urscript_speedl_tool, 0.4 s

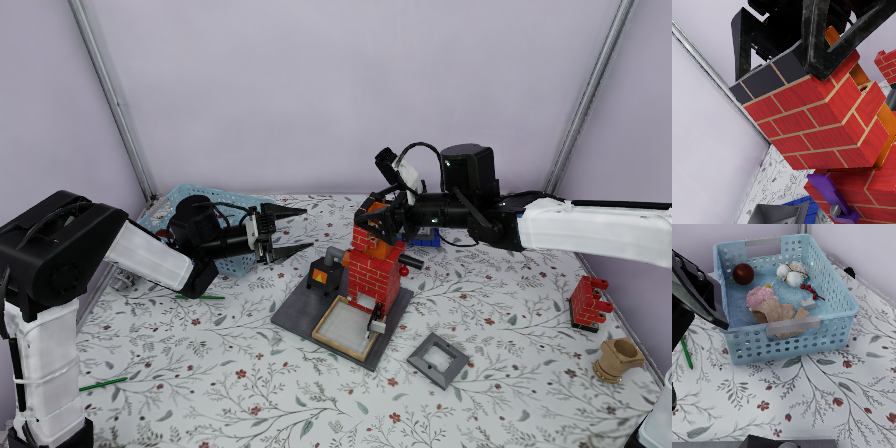R 60 433 558, -83 33 45, 48 -1 88, 74. L -64 470 551, 98 -7 18, 19 62 -76, 61. Camera 678, 0 64 77, 100 1 0

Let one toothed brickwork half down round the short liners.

speedl(in_tool([-0.013, -0.003, 0.002, 0.00, -0.03, 0.00]), a=5) # right
rq_move(88) # right
speedl(in_tool([0.000, 0.000, 0.000, 0.00, 0.00, 0.00]), a=5) # left
rq_move(85) # left
